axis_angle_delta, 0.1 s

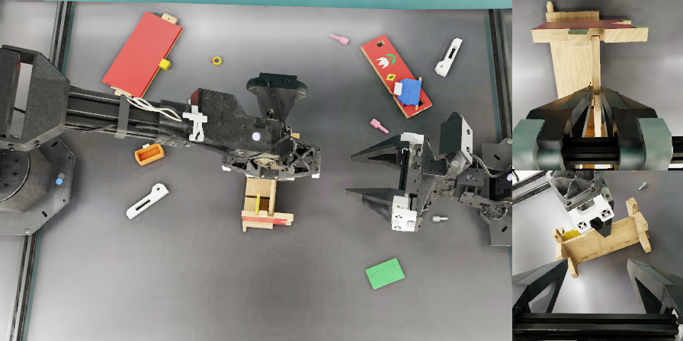R 1 -131 123, 15 95 -26, 92 -24 -32, 60. L 26 0 60, 11 -6 -99, -7 -100 5, 6. Camera -173 14 812, 25 2 -97, 3 -100 -1

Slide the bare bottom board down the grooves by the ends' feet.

right position: 0.0 0.0 0.0; rotation: 0.10 -0.71 -0.69 0.1; gripper: 6.1
left position: 0.0 0.0 -0.2; rotation: -0.20 -0.98 -0.08 0.4; gripper: 1.8
